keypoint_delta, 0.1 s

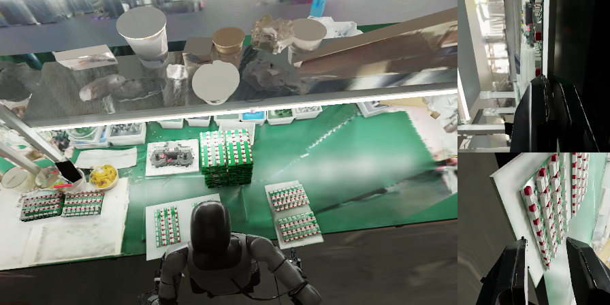R 245 1136 182, 13 50 86, 8 -87 49, 27. L -297 1160 174, 2 4 100, 0 100 -4, 4. Camera 1191, -2 86 51, 100 2 0

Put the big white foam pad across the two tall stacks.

R500500500501496502500504498 L499499504497488500497497499
